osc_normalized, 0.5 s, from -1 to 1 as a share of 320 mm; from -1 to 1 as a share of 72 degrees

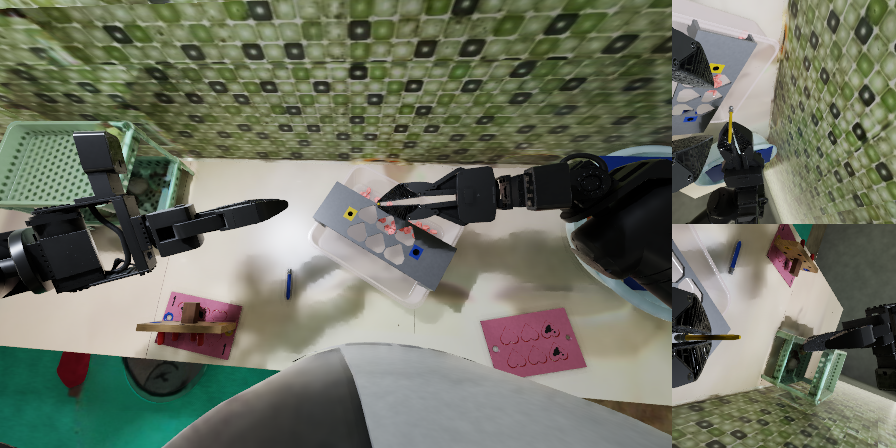R 295 -5 186, -1 95 -32, 94 12 31, 4. L 269 164 242, 39 -85 -34, -33 -48 81, 41. Camera 144 44 607, 26 8 -96, 6 -100 -6

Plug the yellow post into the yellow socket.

[0.014, 0.125, -0.077, 0.041, 0.238, -0.077, 1.00, 0.000, 0.000, 0.000, 0.000, 0.000, 0.000, 0.09]
